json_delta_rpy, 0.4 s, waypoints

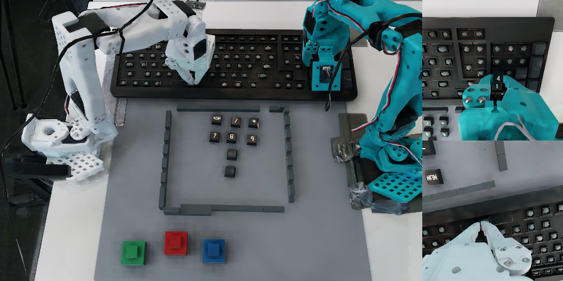R -147 -92 24, 0 0 -100, -15 -99 0, 0. L -187 124 36, 0 3 -100, -5 100 3, 14. Camera 228 -9 582, -42 -5 -91, -8 100 -1

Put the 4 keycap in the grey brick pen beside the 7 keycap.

{"right": {"rotation": {"roll": -0.2, "pitch": -0.2, "yaw": -0.7}}, "left": {"position": {"x": -0.6, "y": 0.8, "z": 17.3}, "grip": 0.00}}
